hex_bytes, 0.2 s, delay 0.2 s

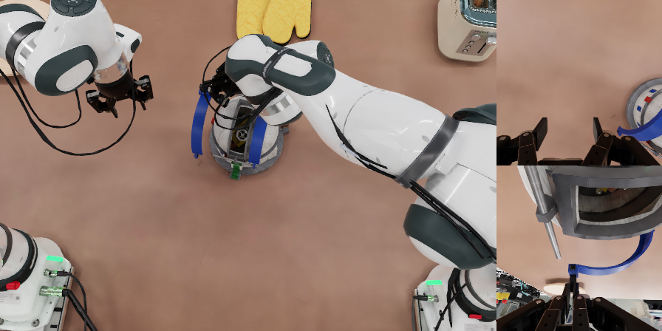R -103 882 580, -71 66 25, -26 9 -96, 9. L -285 867 505, -1 100 2, 95 0 30, 65. Camera 1090, 0 92 38, 100 0 0

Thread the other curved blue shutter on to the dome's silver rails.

8417EF7E48067FF810FF280080080080080080046F
